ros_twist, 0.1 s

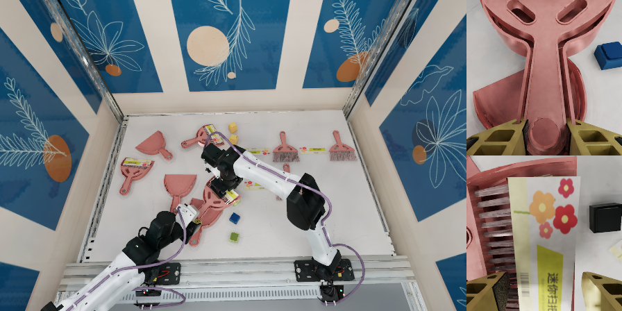R 277 37 104, 7 11 -99, 68 -73 -3, 52. L 176 150 68, 60 -57 -57, -69 -72 0, 23. Camera -140 6 974, 55 0 -84, -2 -100 -1

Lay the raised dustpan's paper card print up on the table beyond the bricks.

right_twist: {linear: {x: 0.000, y: 0.000, z: 0.000}, angular: {x: 0.00, y: 0.02, z: -0.01}}
right_gripper: {position: 0.053}
left_twist: {linear: {x: 0.001, y: 0.003, z: 0.002}, angular: {x: 0.00, y: 0.00, z: 0.00}}
left_gripper: {position: 0.000}
